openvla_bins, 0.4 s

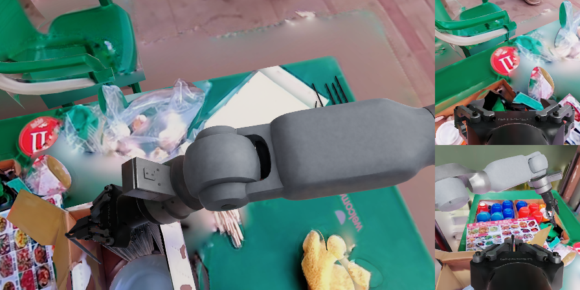R -227 140 630, -80 37 47, -15 -89 44, 5. L -566 72 940, 19 -10 98, 96 24 -16, 102. Camera 1020, 0 -47 -88

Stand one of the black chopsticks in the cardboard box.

122 141 164 123 136 127 5 128 128 128 128 128 128 255
